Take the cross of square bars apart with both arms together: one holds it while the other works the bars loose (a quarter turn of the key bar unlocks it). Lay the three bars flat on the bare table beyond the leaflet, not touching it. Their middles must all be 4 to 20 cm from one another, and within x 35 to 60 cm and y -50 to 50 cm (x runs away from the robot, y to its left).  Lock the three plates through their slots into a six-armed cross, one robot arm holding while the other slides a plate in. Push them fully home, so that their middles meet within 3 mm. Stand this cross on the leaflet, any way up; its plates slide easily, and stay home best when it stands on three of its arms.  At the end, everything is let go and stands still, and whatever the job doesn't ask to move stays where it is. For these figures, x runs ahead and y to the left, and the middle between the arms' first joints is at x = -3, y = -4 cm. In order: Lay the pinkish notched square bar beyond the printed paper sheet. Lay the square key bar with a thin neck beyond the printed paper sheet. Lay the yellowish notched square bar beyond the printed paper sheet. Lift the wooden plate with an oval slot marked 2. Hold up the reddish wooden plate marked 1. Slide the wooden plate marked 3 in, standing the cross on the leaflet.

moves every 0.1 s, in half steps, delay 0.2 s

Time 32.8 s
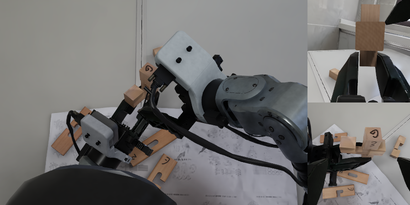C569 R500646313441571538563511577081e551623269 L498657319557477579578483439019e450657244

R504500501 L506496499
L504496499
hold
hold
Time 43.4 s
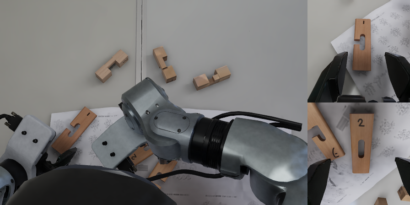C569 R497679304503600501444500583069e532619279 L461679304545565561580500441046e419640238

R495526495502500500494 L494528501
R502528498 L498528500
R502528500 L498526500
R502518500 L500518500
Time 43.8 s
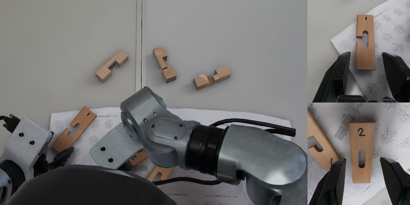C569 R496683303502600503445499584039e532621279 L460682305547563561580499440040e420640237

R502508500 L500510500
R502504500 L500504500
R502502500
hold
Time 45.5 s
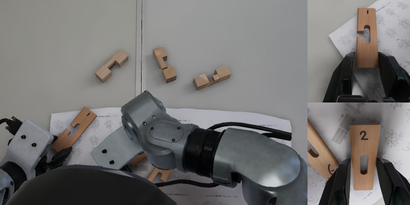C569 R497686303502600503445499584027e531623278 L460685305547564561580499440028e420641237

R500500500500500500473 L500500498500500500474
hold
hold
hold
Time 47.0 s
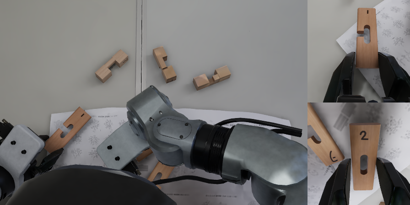C569 R499682305503600504444498583027e534620279 L457678303550559564574510433028e417636234

R500460512492476517490 L514470486559542522490
R500462514492476517490 L516476482557542521490
R498462516492476517490 L513478480557542521490e507508493
R500462516492476517490 L513480478557542521490
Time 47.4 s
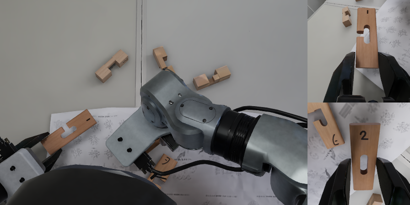C569 R500676307495600501435496576027e538616279 L459672302559543568553543427028e417634230

R500462516492476519490 L515478478558540523490
R500462516492476519490 L515480478556542523490
R497468506494482517490e499478504 L519482477555540521490
R494474497494486513490e503478504 L521486475555540521490
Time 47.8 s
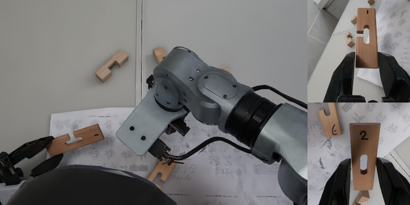C569 R501670309486599495425493565027e540613279 L461668299571528564529572437028e418636230

R490488483495492507490 L527488474553540521490
R489498479497496504490 L531492476554542523490
R491500481 L546496480554540523490
R489500481 L556502482553540521490
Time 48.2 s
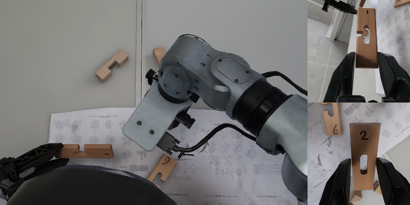C569 R500667308481598491420491559027e540611279 L465665296583518553505592461028e419638234

R491502481 L581508485551538521490
R492502483 L595514487549538522490
R494502489 L569512489530524514490
R497500494 L531510492513512508490
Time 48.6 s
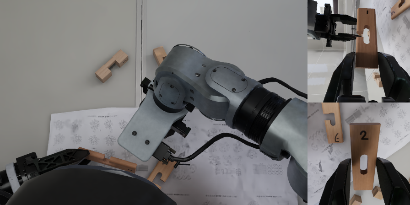C569 R498667305481598491419490558027e541610279 L477664294592514538488599494028e422643239

L507504493
L504500497
L504500497
hold
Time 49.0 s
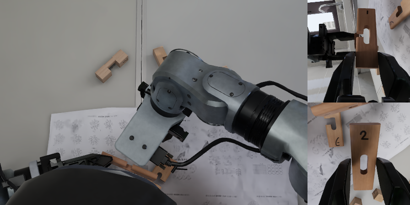C569 R497667304481598491419490558027e541610279 L482666293594516532482598505028e424646241

hold
hold
hold
hold
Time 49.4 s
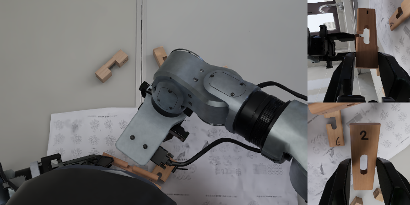C569 R498667304481598490420490559027e542611279 L483666293594515531482598505028e424646241

R496504499
R493508495498502502490
R491512493
R491514493
R489514491
R495512495
R495508493
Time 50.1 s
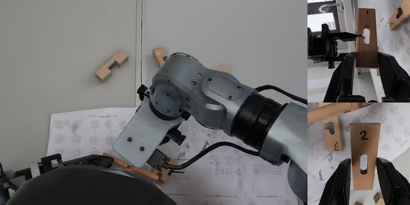C569 R496668303479597490421489560027e541612279 L483666293594515531483598504028e424646241

R494504489
R494502489
R495502491
R497504494
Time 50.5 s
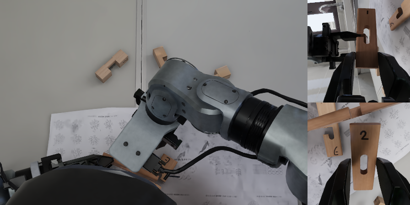C569 R495669301478597489421489560027e541612279 L483666293594515531483598504028e424646241

R499506496
R499510496
R499512496
R499512496
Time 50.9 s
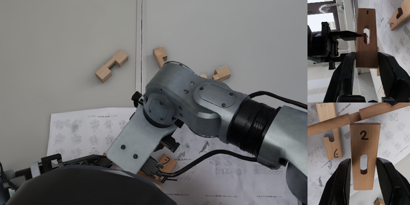C569 R494669301479597490421489561027e541612279 L483666293594515531483598504028e424646241

R502508498504498497490
R504506497509500495490
R507500495517502492490
R509494495522504487490
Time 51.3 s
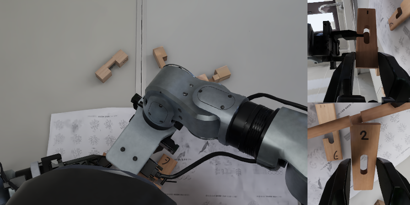C569 R494670301479597491421488561027e541613279 L483666293594516531482598504028e424646241

R507492495521502489490 L500496500
R508492497519502489490
R510492497517502492490
R506492499515490494490
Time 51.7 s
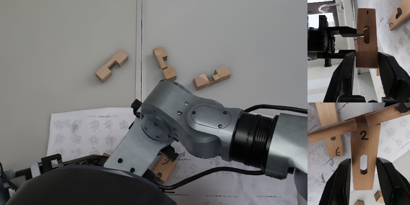C569 R495669300483599502422486561027e543611278 L483666293594515531482598504028e424646241

R500492502511480494490
R494498503509470495490
R490506503507466495490
R490502501506466497490
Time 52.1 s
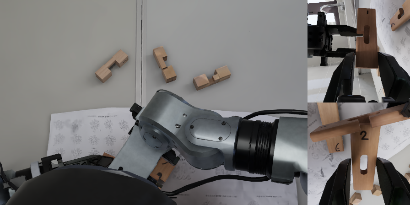C569 R495668299485599508419483556027e544610278 L483665292594514531483599505028e424646241

R494496501505470495490
R496498501504482497490
R496504499504492497490
R495504493
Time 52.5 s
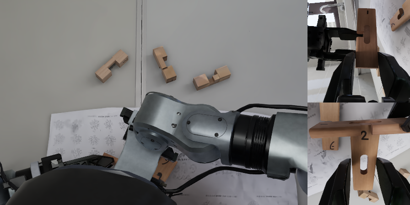C569 R493667299484598508410482540027e542609279 L483665292594514531483599505028e424646241

R495502491
R494500489
R492502487
R492502487
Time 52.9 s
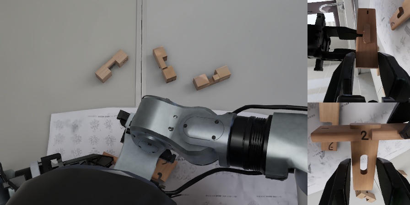C569 R492667298485598509409482539027e542609279 L483666293594515531483598505028e424646241

R492502485
R495502491
R497502494
hold
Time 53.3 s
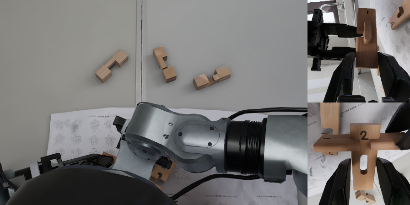C569 R491667296485598509409483539027e541609279 L483666293594515531483598505028e424646241

hold
hold
hold
hold
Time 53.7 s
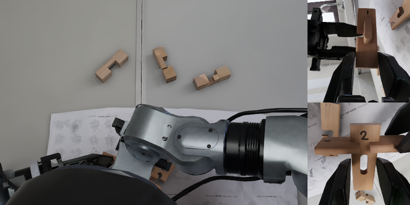C569 R491667296485599509409483539027e541609279 L483666293594515531483598505028e424646241

hold
hold
R500500500500498500521
R500500500500498500521
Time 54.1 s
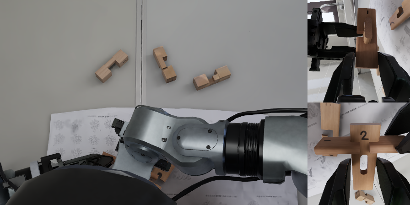C569 R491667296485598509409483538027e541609279 L483666293594515531483598505028e424646241

R502482500500500500518
R506466499
R529462494493510495500
R551470491485520490500
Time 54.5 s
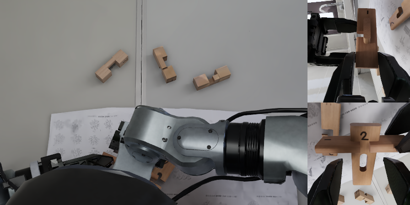C569 R491666296486598510409483537047e542609279 L483666293594515531483598504028e424646241

R567498491478528485500 L465500513
R571518490478532485500 L431500525
R544548496485522490500 L402500535
R520568499491514493500 L398498536
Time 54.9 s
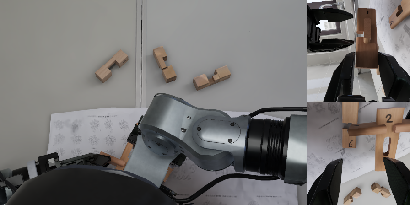C569 R500663294493600503413492548047e546606277 L480666294594515531483598505028e423644242

R495578505497504496500 L432500523
R493580509 L467502512
R499552508 L494500501
R505524507 L496498503
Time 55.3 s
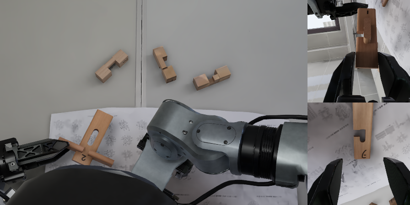C569 R502675293496600497416498555047e545611277 L466666298594515531482598505028e418639248

R507502505 L499498504
R504500503 L499498504
hold
hold
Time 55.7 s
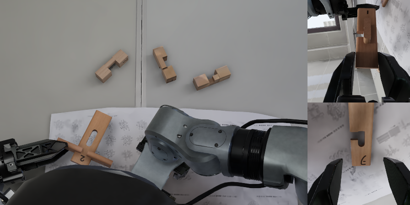C569 R502680294497600498417499555047e543615277 L465666298594515531483598504028e418639248

hold
R502514502
R502528502
R500534500
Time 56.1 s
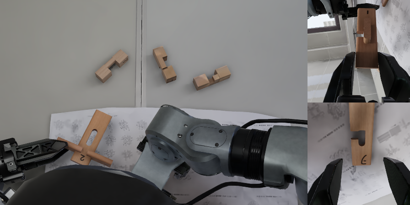C569 R503680294497600497417499555047e543615277 L465666299594515531483598504028e418639248

R500532500
R500520500
R500510500
hold
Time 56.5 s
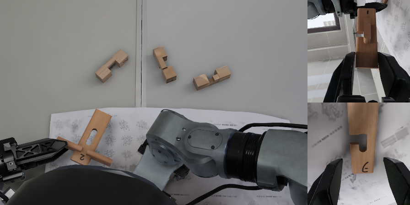C569 R503685294497600498417499556047e542617277 L465666299594515532483598504028e418639248

hold
hold
R500502498500500500460
R500502498500500500460
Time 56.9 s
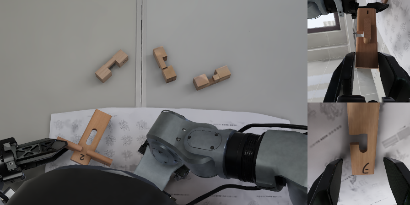C569 R503685295497600498417499556047e542618277 L465666299594515532483598504028e418639248

R500500500500500500466
R500500500500500500473
R500500498500500500473
R500500500500500500473
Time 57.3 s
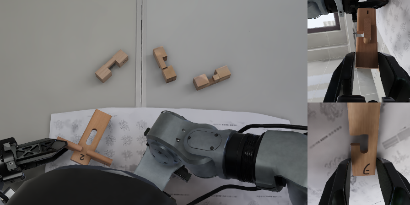C569 R503686294497600498417499556028e542618277 L465666299594515532483598504028e418639248

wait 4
R504476503500510512490 L504488503499500490490
R509452507497518523490 L509478507496502482490
R506448511495530541490 L513472508495504474490
R491460511495534553490 L515472504493504475490
R490472515496540559490 L515474504493504475490
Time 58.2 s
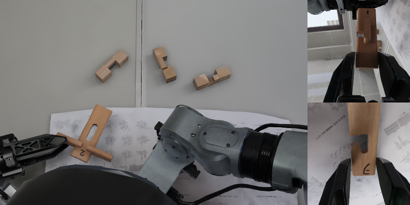C569 R506682296490600499422493562028e547616275 L466663300595510531488599504028e418639250

R489472522496540561490 L515472504492504473490
R489472526498542561490 L515472506493504475490
R494470531498544559490 L515474504493504475490
R494470531498544559490 L519476506495504476490
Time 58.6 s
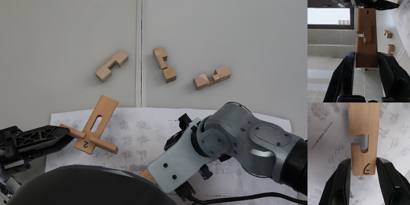C569 R506679297459591501444474579027e556617267 L468658302596496529503600501028e420640253

R496470533498544559490 L521478503495504478490
R496468533498544561490 L523482503496502482490
R499468534500546561490e509536460 L524484501496502484490
R497466537500546561490e503540461 L528490498497502490490
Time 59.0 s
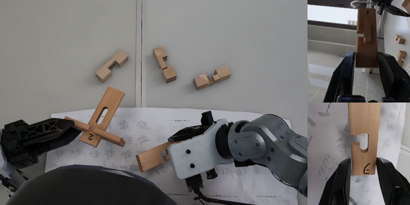C569 R506676300433574513478464590027e561621260 L471654303595485528516599499028e422642255

R497464539500546559490 L530494496497502494490e504504499
R479462537502536548490 L531496494e502504498
R464468531501528536490 L532500496
R470478520501516520490 L522500497
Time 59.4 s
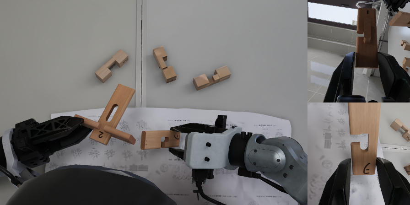C569 R505674304419549531514465592027e561628254 L475652303594480528521598497028e423643256

R487488510499508510490 L512500496
R499492504 L506500497
R498492502 L506500497
R500492502 L504500497
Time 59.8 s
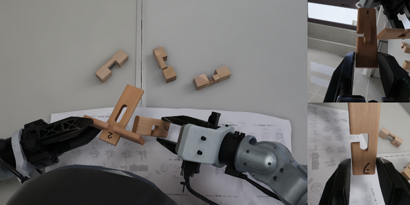C569 R501671307417540539526466591027e560630254 L478652303594480528522598497028e424644255

R500492502 L504500497
R498494502
R498496502
hold
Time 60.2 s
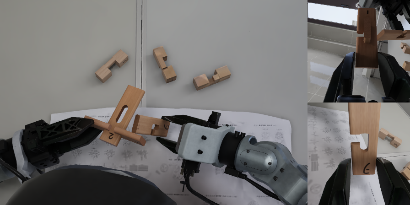C569 R501671308417539539527467590027e560630254 L478652303594480528522598497028e424644255

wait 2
R494498501502500500490
R488498504504500499490
R484498504506500499490
R482500504506498497490
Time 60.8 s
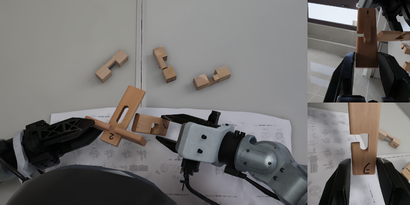C569 R500670308417538540528466590027e559630254 L479652303594480527522597497028e424644255

R488502504
R488498502
R488498498
R490498497
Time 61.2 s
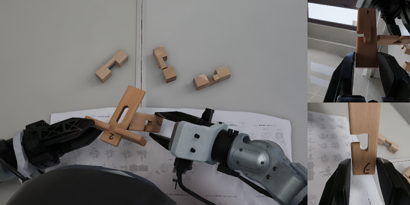C569 R498669309417537541528464589027e559631255 L479652303594480527522597497028e424644255

R492494497
R496492499
R496488499
R498486498
